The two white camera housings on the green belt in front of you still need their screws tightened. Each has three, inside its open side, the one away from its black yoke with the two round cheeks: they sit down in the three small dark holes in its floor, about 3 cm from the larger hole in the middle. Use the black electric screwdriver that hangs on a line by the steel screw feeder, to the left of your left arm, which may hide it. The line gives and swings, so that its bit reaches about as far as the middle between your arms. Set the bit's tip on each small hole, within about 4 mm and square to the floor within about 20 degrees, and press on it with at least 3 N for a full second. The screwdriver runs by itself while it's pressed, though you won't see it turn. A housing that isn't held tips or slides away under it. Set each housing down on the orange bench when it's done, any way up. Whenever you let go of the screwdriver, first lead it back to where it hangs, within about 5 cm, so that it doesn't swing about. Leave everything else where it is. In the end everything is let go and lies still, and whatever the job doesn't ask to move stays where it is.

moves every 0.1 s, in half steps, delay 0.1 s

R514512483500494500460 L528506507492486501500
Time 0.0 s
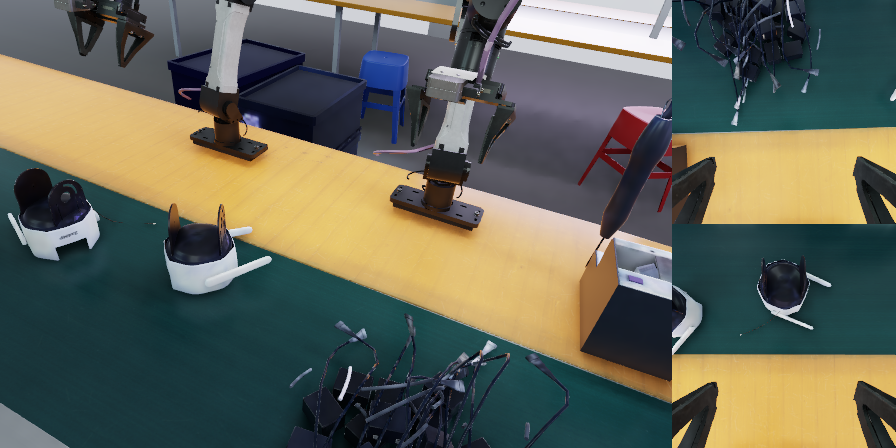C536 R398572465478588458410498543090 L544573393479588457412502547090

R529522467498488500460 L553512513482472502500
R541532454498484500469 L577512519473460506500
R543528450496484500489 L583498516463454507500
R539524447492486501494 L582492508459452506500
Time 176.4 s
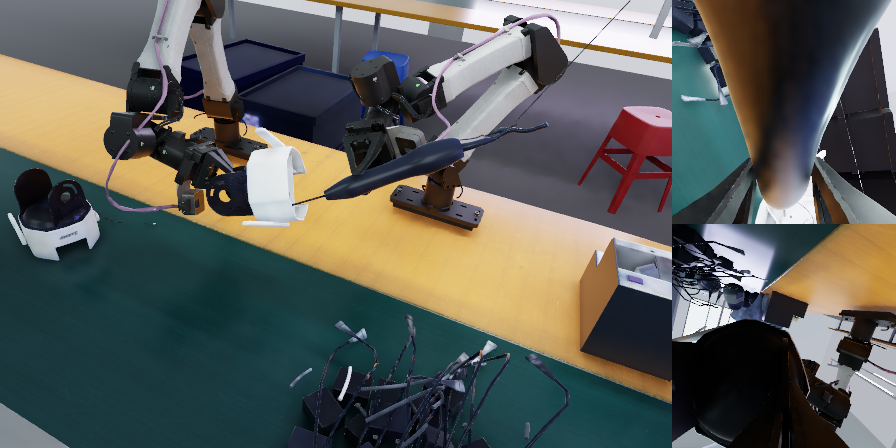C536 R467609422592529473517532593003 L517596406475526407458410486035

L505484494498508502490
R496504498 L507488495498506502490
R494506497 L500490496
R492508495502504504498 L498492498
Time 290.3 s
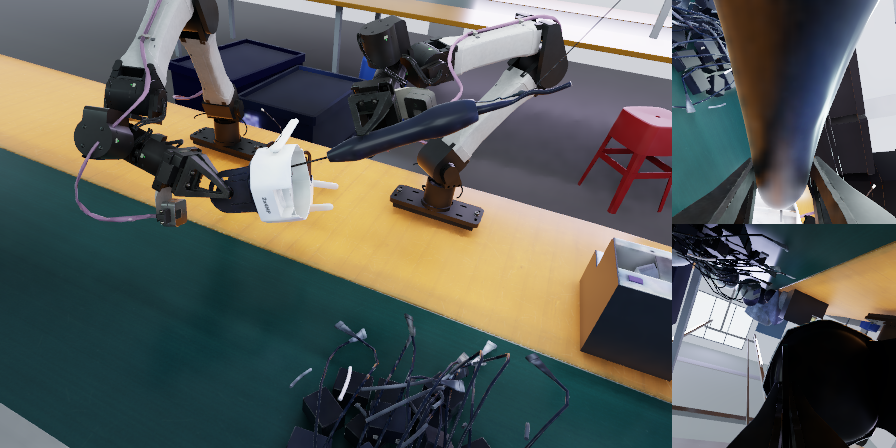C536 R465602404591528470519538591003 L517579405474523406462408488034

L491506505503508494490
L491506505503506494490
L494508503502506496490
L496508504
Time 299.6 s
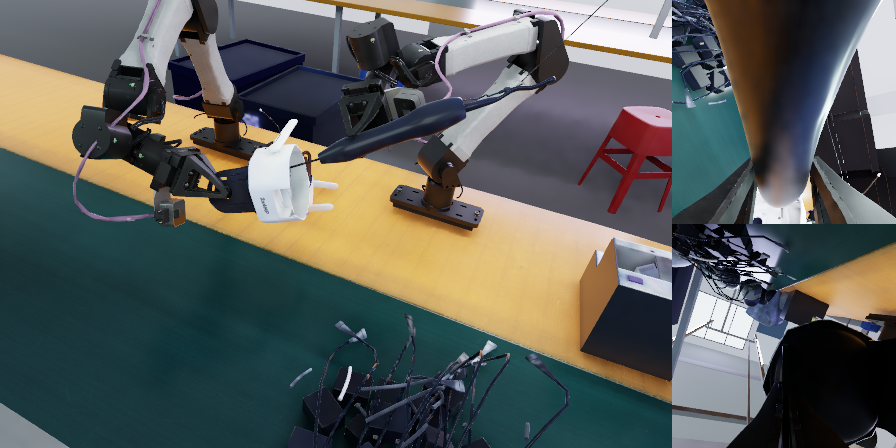C536 R464602404591528469519538591003 L514580407475522406460409489034

L469504513501508506490
L469504513501508506490
L469504511501510506490
L469504509503512506490
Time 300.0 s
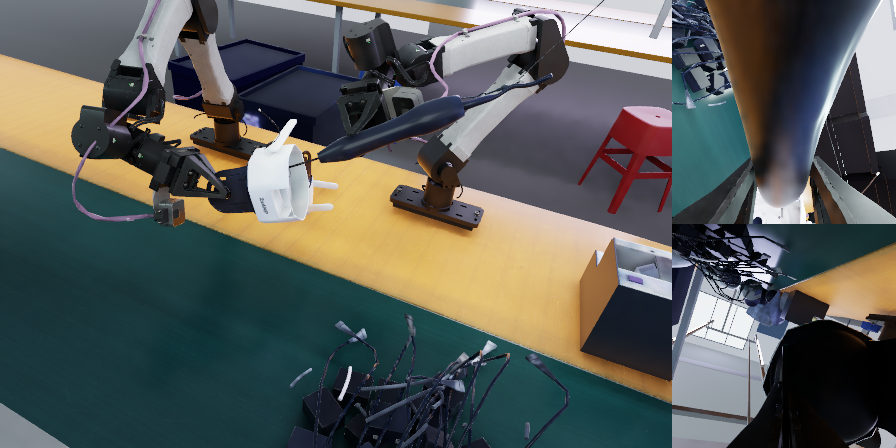C536 R464602404591528469519538591003 L513580407477521405460409489034

L471504509503512506490
L471504509503512506490
L471504509503512506490
L471504507503512506490
L471504507503512506490
L471504509503512506490
L471504509503512506490
L471504507503512506490
L471504507503512506490
L471504507503512506490
L471504509503512506490
L471504507503512506490
L471504507503512506490
L471504507503512506490
L471504507503512506490
L471504509503512506490
L471504507503512506490
L477504506503512506490
L484504504504512504490
L486504503504512504490
L490508501506512501490
L494508499506512501490
L498508500506512499490
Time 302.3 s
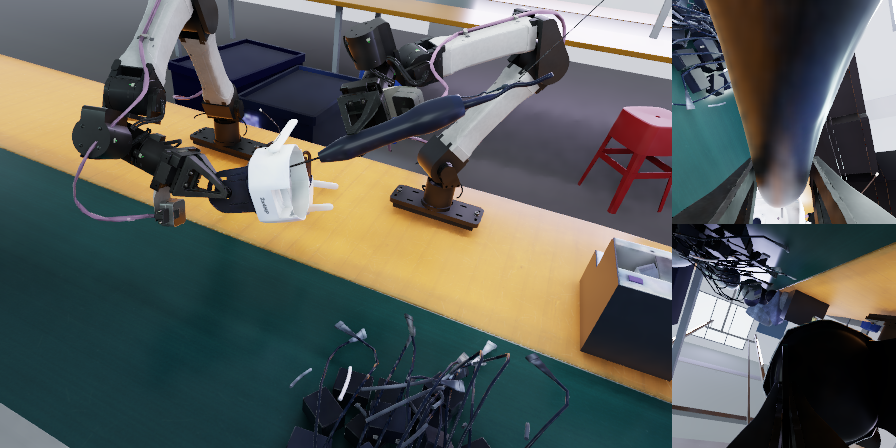C536 R464602404591528469519538591003 L514579407477521405460409489034

R496500500 L494510501504512498490
R492500499 L490512501504512498490
R490500499 L488516503504512496490
R490502499 L488518501504510496490
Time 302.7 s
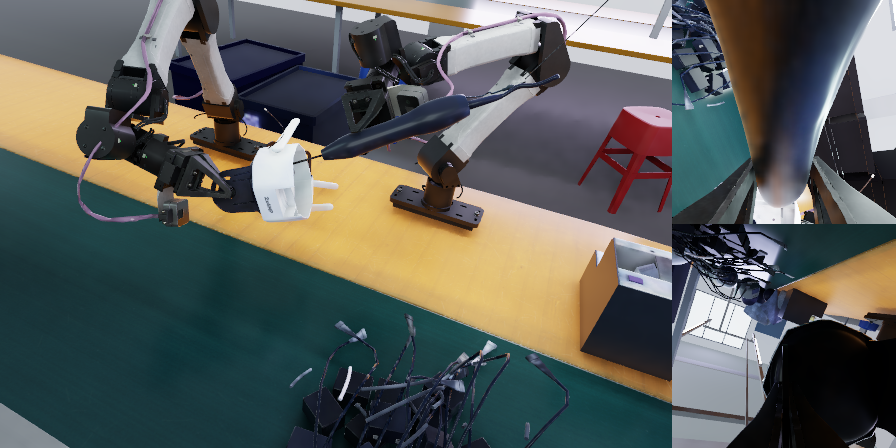C536 R465602404591528470518538591003 L515579407475521405462408489034

R490502499 L488518503504510496490
R490502499 L488516503504510496490
R490500499 L488518503504510496490
R492500499 L488516503504510496490
R494502499 L488518503504510496490
L488516503504510496490
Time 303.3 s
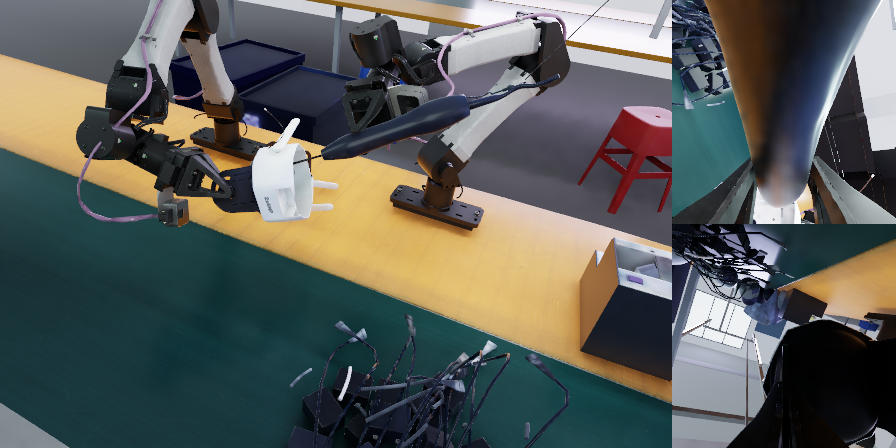C536 R465602404591528470518538591003 L515579407475521406461408489034

L490516503504508496490
L490516503502506496490
L492516503502506496490
L494516503502506496490
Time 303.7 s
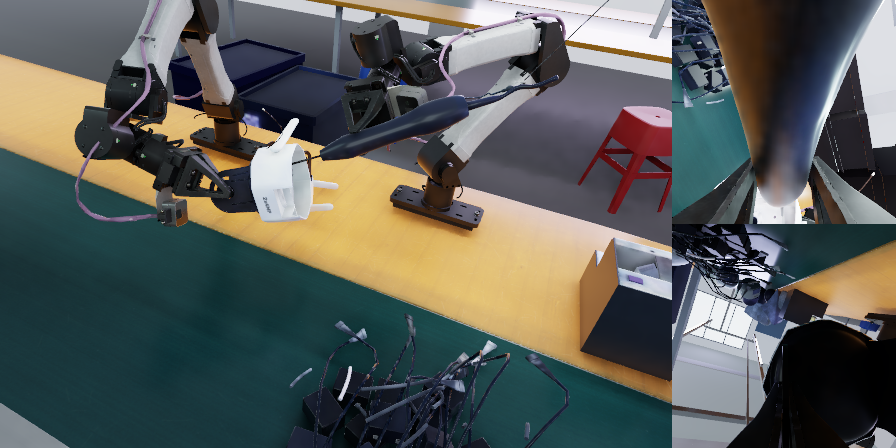C536 R465602404591528470518538591003 L514579407474522406461408489034

L494516503502506496490
L500516504502504496490
L506514503
L508514503
L508514501
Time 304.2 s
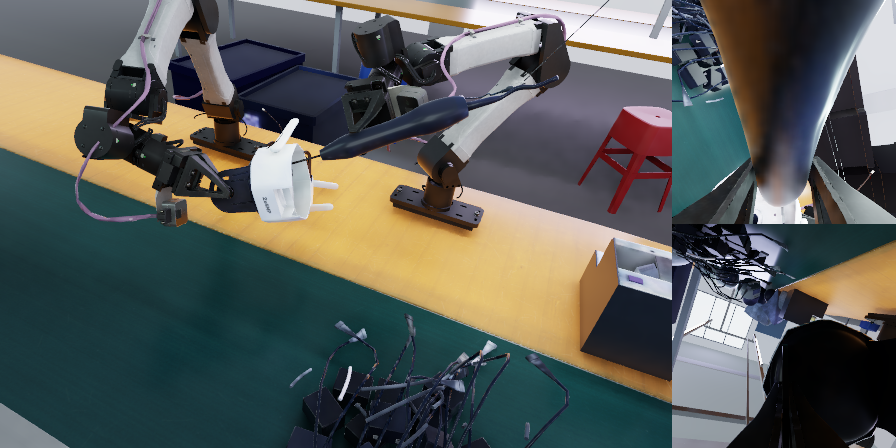C536 R465602404591528470518538591003 L514579407472522407461408490034

L508516499
L508518499503500494490
L508518499503498494490
L506518499503498494490
